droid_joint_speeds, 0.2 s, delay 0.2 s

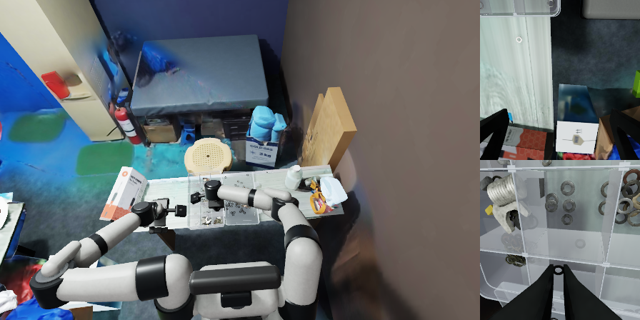R joints -47 0 -72 -76 -14 65 -72, 394 74 45, -21 2 -98, 98 1 -21, 9. L joints -65 86 -82 -129 -1 32 -54, 312 284 159, 2 0 -100, -100 0 -2, 89. Camera -87 -8 1194, 54 -3 -84, -8 -100 -1

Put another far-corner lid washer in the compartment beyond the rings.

[0.05, -0.02, 0.00, 0.04, -0.02, -0.02, 0.03, 0.97, 0.00, 0.00, 0.00, 0.00, 0.00, 0.00, 0.00, 0.01]
